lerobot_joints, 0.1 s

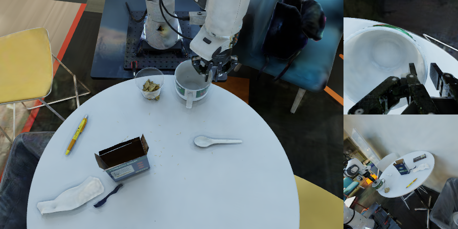R joints 7 -24 18 -153 9 131 16, 357 166 80, 0 0 -100, -1 100 0, 26. Camera 814 39 725, -45 0 -89, 0 100 0
{"j1.pos": 7.1, "j2.pos": -23.9, "j3.pos": 18.1, "j4.pos": -152.6, "j5.pos": 9.3, "j6.pos": 131.2, "j7.pos": 15.9, "grip.pos": 30}

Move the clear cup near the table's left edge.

{"j1.pos": 7.3, "j2.pos": -24.4, "j3.pos": 18.0, "j4.pos": -154.0, "j5.pos": 9.5, "j6.pos": 132.1, "j7.pos": 15.7, "grip.pos": 41}
